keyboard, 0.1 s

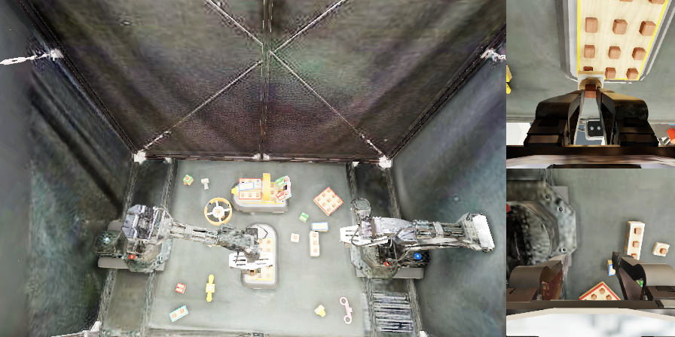R 359 1030 209, 0 100 -1, -100 0 3, 52. L -7 1114 118, 4 96 -27, 100 -3 4, 13. Camera 1228, 0 90 44, 100 0 0

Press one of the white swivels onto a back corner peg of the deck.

L> f1 x13
